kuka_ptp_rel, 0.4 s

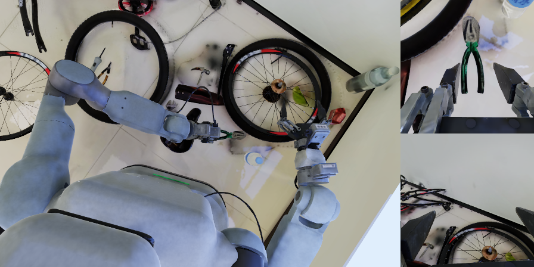R joints -101 63 70 135 40 -33 -23, 417 -328 522, 93 25 -28, 26 -97 0, 101. L joints 5 -69 86 -97 -65 25 -17, 280 -141 134, 12 -55 -83, -97 -23 0, 44. Camera 209 -73 1204, 5 1 -100, 27 -96 1

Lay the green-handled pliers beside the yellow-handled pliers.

L: PTP_REL {A1 1.42, A2 -3.04, A3 0.51, A4 4.87, A5 0.33, A6 -1.57, A7 0.97}
L: GRIP(43.5)
